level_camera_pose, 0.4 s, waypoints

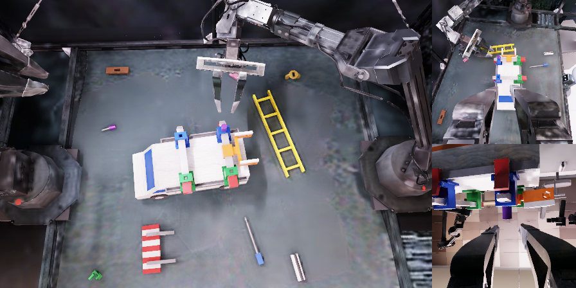R 30 641 315, -8 50 -86, 99 -1 -10, 21. L -222 349 210, 75 66 12, 16 -1 -99, 15. Camera 822, 1 94 34, 100 -1 0
R507660329492550414599499490021 L445587303575566512516499401015

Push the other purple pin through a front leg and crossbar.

R507660330491550414599499489021
